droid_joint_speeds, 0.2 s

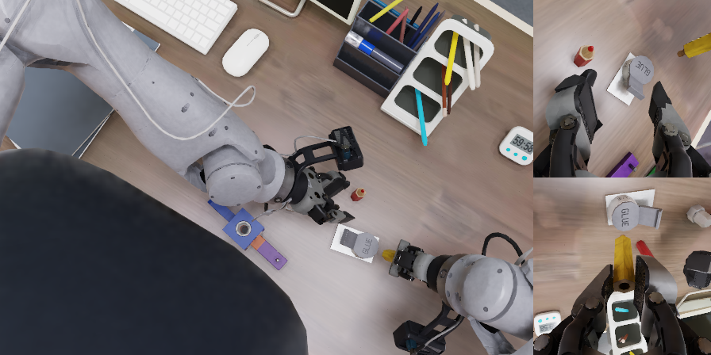R joints 46 -34 -68 -118 -140 -16 -34, 319 -226 157, 2 31 -95, -21 93 30, 19. L joints -7 -75 43 -101 -39 11 14, 351 -98 123, 27 -71 -65, -62 -65 44, 45. Camera 194 -44 967, 15 9 -98, 54 -84 0

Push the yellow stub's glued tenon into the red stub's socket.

[0.00, 0.00, 0.00, 0.00, 0.00, 0.00, 0.00, 1.00, -0.05, 0.04, 0.31, 0.20, 0.73, -0.49, 0.18, 0.62]
